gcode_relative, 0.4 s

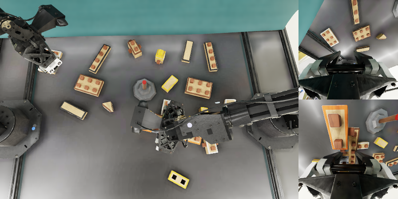R -14 -72 58, 19 11 -98, 95 -28 15, 45. L 182 297 146, 2 -1 -100, -65 -76 -1, 50. Camera -120 -7 704, 29 -2 -96, -3 -100 1

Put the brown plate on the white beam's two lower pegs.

T1 G91 G1 X9.6 Y-0.9 Z1.6 A-0.3 B-0.1 C-0.5 S0.0
T2 G91 G1 X0.0 Y0.0 Z0.0 A0.0 B0.0 C0.0 S49.9
